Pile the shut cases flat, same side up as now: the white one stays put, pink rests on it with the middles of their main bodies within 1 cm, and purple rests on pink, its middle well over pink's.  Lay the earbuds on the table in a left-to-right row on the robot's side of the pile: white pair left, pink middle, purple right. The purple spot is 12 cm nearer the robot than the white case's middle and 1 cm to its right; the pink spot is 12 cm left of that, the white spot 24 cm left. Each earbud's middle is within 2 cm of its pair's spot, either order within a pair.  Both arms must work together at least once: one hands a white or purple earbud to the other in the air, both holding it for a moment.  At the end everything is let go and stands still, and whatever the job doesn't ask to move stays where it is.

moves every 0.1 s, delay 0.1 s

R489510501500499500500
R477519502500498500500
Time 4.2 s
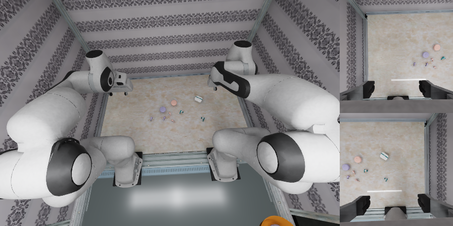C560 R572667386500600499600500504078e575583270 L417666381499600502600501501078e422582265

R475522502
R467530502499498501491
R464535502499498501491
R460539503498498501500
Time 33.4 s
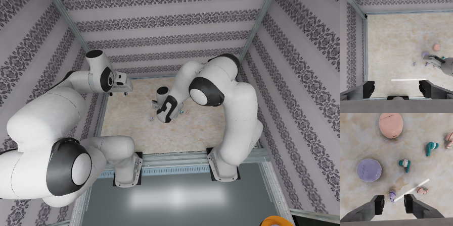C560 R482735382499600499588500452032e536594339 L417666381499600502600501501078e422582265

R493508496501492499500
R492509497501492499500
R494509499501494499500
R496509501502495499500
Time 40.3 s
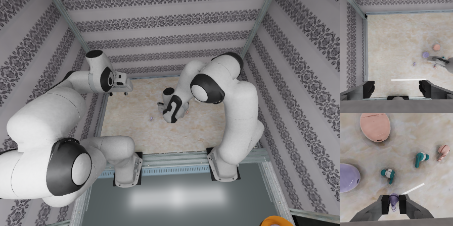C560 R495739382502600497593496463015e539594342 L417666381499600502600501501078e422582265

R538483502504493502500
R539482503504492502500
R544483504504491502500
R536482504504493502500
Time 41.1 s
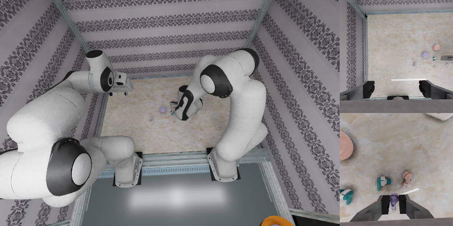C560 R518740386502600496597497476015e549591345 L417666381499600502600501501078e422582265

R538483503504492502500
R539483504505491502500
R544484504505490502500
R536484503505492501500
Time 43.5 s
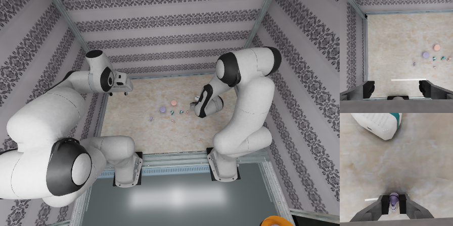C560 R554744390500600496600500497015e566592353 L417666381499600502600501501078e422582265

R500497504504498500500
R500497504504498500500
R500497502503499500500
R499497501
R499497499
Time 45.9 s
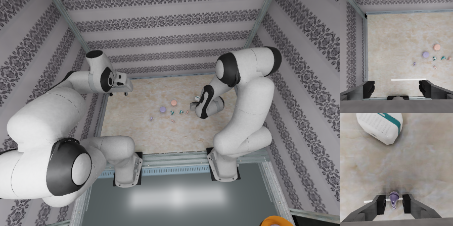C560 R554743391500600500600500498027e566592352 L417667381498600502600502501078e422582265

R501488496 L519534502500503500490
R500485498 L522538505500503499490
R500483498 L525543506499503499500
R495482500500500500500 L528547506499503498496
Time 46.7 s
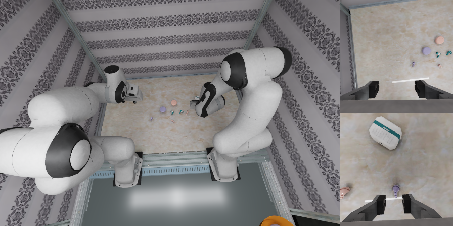C560 R552736391500600500600500497027e567586345 L428688381498600502600503492062e421578277

R466499502499511500500 L529549506498502498494
R460503503499511500506 L529550505499502498493
R458504506499512500506 L529551505499502498500
R459505508499512500500 L529550504499502498500
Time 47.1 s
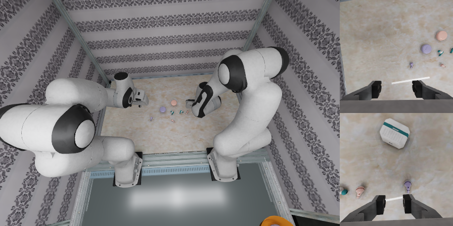C560 R544734390500600501599500488030e564586343 L434701381498600502599502487049e422576291

R459507509499512500500 L529551504498502498500
R460509510499513500500 L529551504498502499495
R461511510499513500500 L529550505498502499495
R461513510498513500505 L529550507499503499491
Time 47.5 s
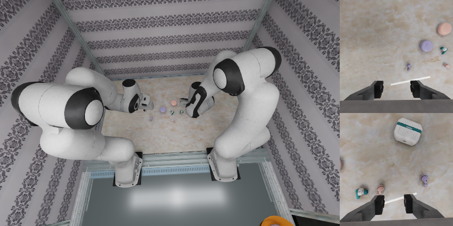C560 R532733390500600502597500476032e559586341 L441713380499600501599501484043e425576307

R463514510498512500505 L528548509499503499500
R466515510498511500500 L526545509499503499500
R470514509498509500500 L523540509
R476514508498508500500 L519534509499502499500
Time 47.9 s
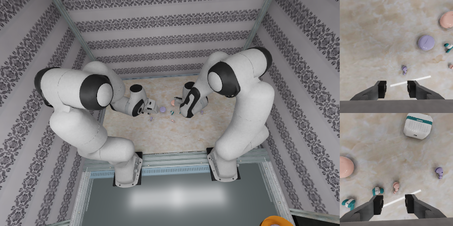C560 R523734391500600501594500466035e554587342 L448725380499600501598501480036e427579323

R481513508498506500500 L515529509
R484512507499505500500 L512524508
R486511507499505500500 L510520508
R487511506499505500500 L509517507501501500500
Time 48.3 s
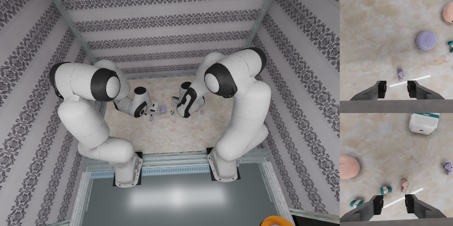C560 R518735391500600501593500462035e552589343 L451732381500600499598500479036e430583332

R487511506498504500500 L508516507
R487511505498504500500 L508516507
R487511506498504500500 L508517507
R488510505499503500500 L507515507
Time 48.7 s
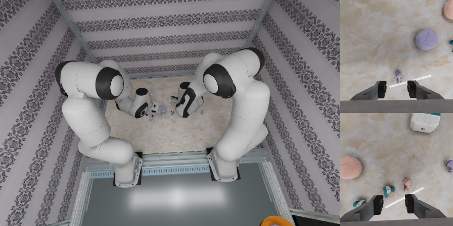C560 R516735392500600501592500460035e550589343 L453734381499600499597500478036e432585335

R490510504 L505513506
R492510504 L504510506
R493510504 L503508506
R494510505 L503507507
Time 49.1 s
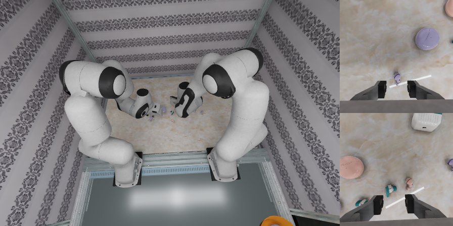C560 R515735392500600501591500459035e550589343 L453736381499600499597500478036e433586337

R494510505 L503507507
R494510504 L503507506
R495508503 L503506503
R498505502 L502504502
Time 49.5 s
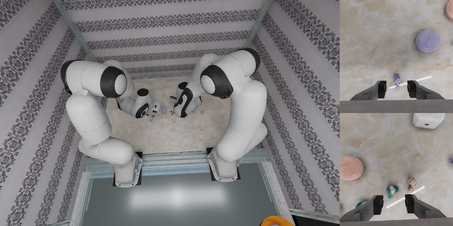C560 R514737392500600500590500457035e548590344 L454737383500600500598501478036e433587339

R500501502 L501502500
R502498501
R502497500 L499498500
R501496499 L499497500
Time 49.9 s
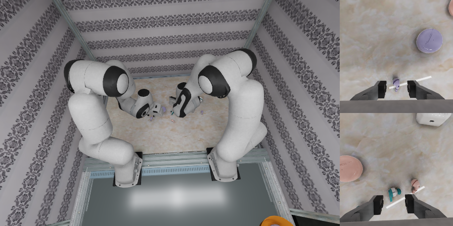C560 R513738393500600500590500457035e547592345 L454738383500600500598500478036e434588341

R501496499 L499497500
R501496499 L500497499
R501497499 L500497499
R501497499 L500497499
R501497499 L500497499
R501497499 L500497499
R501497498 L500497499
R501498498 L500497499
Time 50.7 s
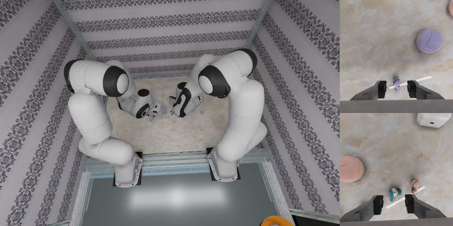C560 R513738394500600500591500458035e547592345 L454738383500600500598500478036e434588341

R502499497 L500497499
R502500497 L499497499
R501500498 L499498499
L499499498
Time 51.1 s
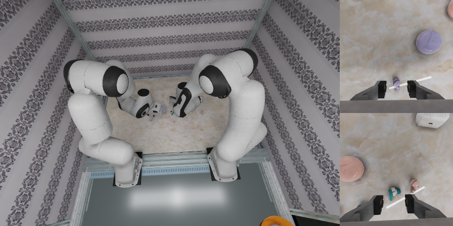C560 R514737393500600500591500458035e547591345 L454738383500600500598500478036e434588340

L499500497
L499500497
L499500498
hold
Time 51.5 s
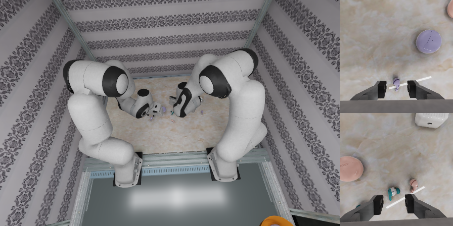C560 R514737393500600500591500458035e547591344 L454738383500600500598500478036e434588340

hold
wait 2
R499504501500494500500
R499507501500487500500
R499510502500488500500
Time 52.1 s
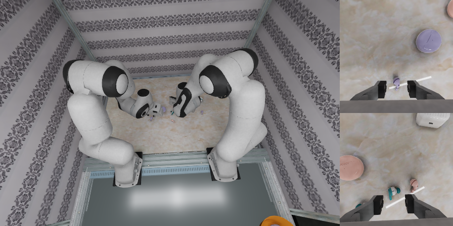C560 R514737393500600500592500460035e547591345 L454738383500600500598500478036e434588340

R500512502500492500500
R500515502500496499500 L500506500
R499517502 L500511499499499500500
R499517502 L499514499
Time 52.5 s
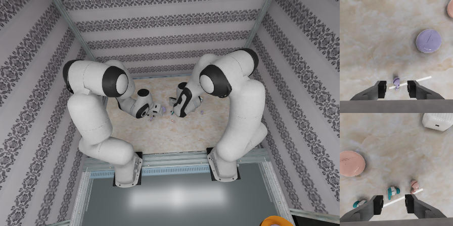C560 R514738393500600499594500467035e548591345 L454738383500600500598500478036e434588340

R498517504 L499517499499498500500
R497515505 L500517500
R497515505 L500519501
R497515506 L501520501
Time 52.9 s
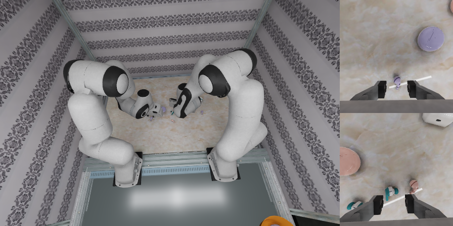C560 R514740392500600499594499467035e547592346 L454738382499600499598501479036e434588340

R497516506 L502522502
R497515506 L502521503
R497515506 L502519503
R497515506 L502518504
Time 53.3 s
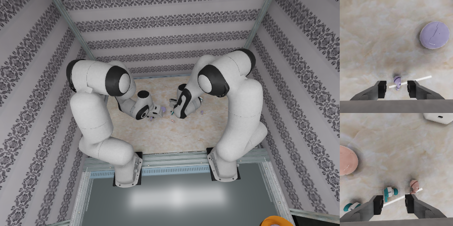C560 R515741391500600499594499467035e547593347 L453741381499600499598501479036e435589342

R497514506 L502516505
R497513506 L503514506
R497512507502498500495 L503513506501499499495
R496511507502498500495 L503513507501499499495
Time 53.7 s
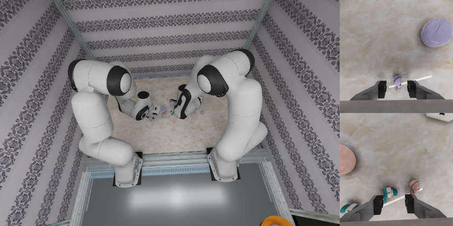C560 R515742391500600498594499467035e546594348 L453742381499600499598500479036e436590343

R496511507502498500494 L502513505501499499494
R497510506501498500494 L501511503500499500494
R499508505501499499494 L501508501500500500494
R500505504500500499494 L501504500500500500494
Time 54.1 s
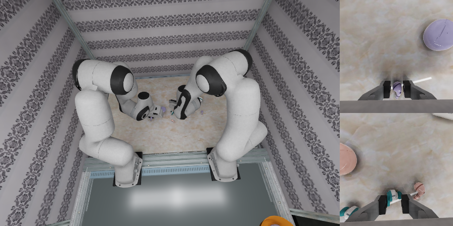C560 R514743392499600500595500469022e545595349 L454744382500600500598500480021e437593346

R501505501500501499495 L500500499500500500494
R501505500500501499495 L500498499500500500495
R502506499499501499495 L499497499500500500495
R503506498499501499495 L499497499500500500495
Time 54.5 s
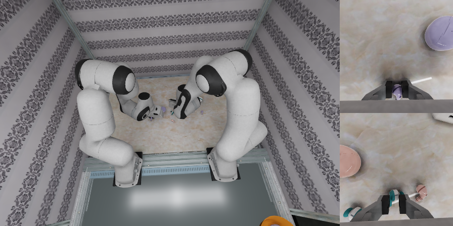C560 R513743393499600501595501469015e545595349 L454745382500600500598500480015e438594347

R503506498499501499495 L499497499500500500495
R502506498499501499507 L499497499500500500507
R502506498 L499497499
R502506498 L499497499
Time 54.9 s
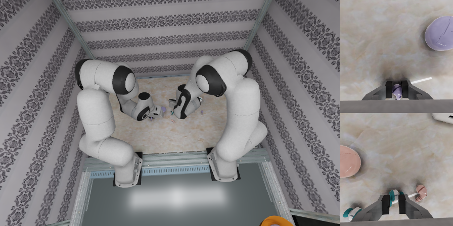C560 R513743393499600501595501469014e545595349 L454745382500600500598500480015e438594347

R502506498 L499497499
R502506498 L499497499
R502506498 L499497499
R502506498 L499497499
R502506498 L499497499
R502506498 L499497499
R502506498 L499497499
R502506498 L499498499
R502506498 L499498499
R502506498
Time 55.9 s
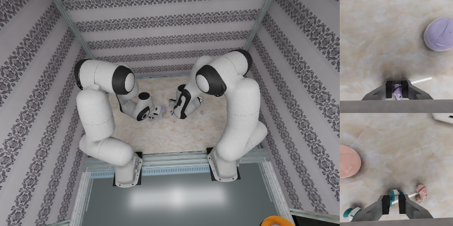C560 R513743393499600501595501469014e545595349 L454745382500600500598500480015e437593347

R502506498
R502506498
R502506498
R502506498
R502506498
R502506498
R502506498
R502506498
R504500495 L500494498
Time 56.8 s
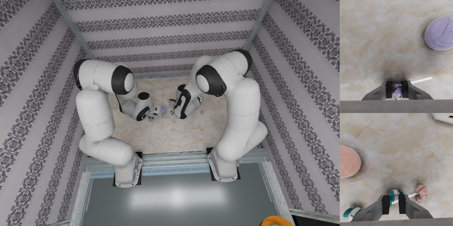C560 R513743393499600501595501469014e545595349 L454745382500600500598500480015e437593346

R506493493 L499488495
R504482493 L499477496
R502472494 L499467498
R500470495499495499500 L496465504500494500500
R497469495500488499500 L493467509501488500500
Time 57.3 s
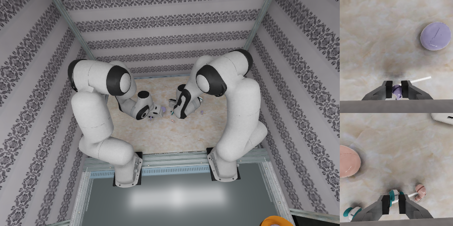C560 R513742393500600500595500469014e546594348 L454740382500600499598500480015e434589342

R493472495500480500500 L490473513501481500500
R492477494500476500500 L490480515500475499500
R491481494499473500500 L492485515500473499500
R491484496499473500500 L493487517500472499500
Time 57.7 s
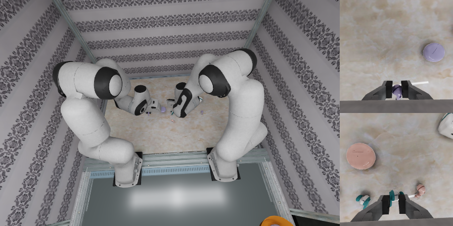C560 R511738393500600501599500487014e547592346 L450731386499600500600501497015e430584334

R490485498499472500500 L494487521500471499500
R489485500500472500500 L493487523500471499500
R488486500500472500500 L492487525500471499500
R488487500500472500500 L491487525500471499500
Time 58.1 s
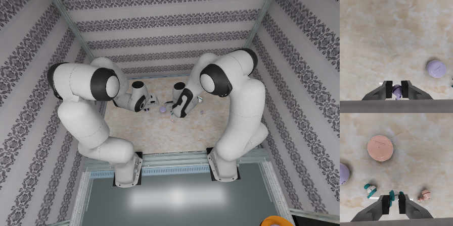C560 R507737392500600500599500515014e548592346 L447727391499600500597501524015e429583331

R488487500499472499500 L491487525500471499500
R488488500499472499500 L492486525500471499500
R488489501499472499500 L492486524500471499500
R488490501500471500500 L493487524500471499500
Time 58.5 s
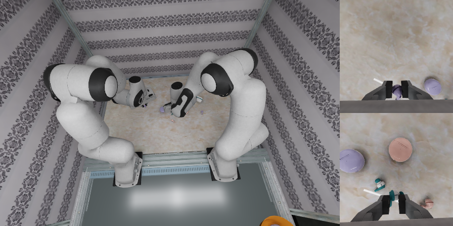C560 R503735392500600500591500542014e549592347 L443723397499600500587501550015e427582330

R488492501500471500500 L498491517499479499500
R488493501500471500500 L502496511499487498500
R488493502499472499500 L505499506499493498500
R487493502499472499500 L506501503500496498500
